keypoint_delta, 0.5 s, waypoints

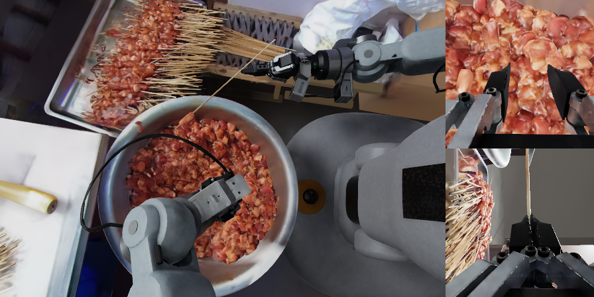R 53 629 302, -100 -1 -8, 0 -100 0, 2. L 34 683 30, 40 88 24, 52 0 -86, 35. Camera 1076, 0 98 18, 100 0 0

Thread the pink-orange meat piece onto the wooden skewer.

R500500500500496500500505500 L505509490504500494500500503
